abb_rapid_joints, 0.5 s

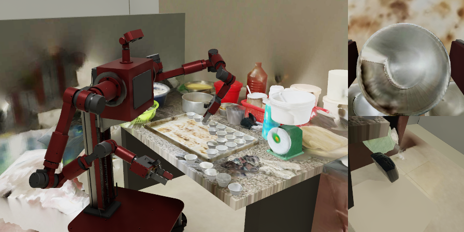R joints 81 -63 -75 -135 21 59 -7, 395 -439 79, 93 -3 -36, 9 -95 31, 92. L joints -15 58 24 -97 -130 84 114, 362 307 84, -49 -10 -86, -20 98 0, 65. Camera 850 -1618 820, -32 88 -34, 94 34 0
T_ROB_R: MoveAbsJ [80.6,-63.3,-75.1,-135.2,21.5,58.9,-6.9], vmax, fine, tool0;
T_ROB_R: g_MoveTo 91.7;
T_ROB_L: MoveAbsJ [-14.9,58.2,23.8,-96.6,-130.1,83.9,113.8], vmax, fine, tool0;
T_ROB_L: g_MoveTo 65.4;

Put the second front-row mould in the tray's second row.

T_ROB_L: MoveAbsJ [-11.7,58.4,25.3,-96.6,-127.5,80.8,114.5], vmax, fine, tool0;
T_ROB_L: g_MoveTo 62.6;
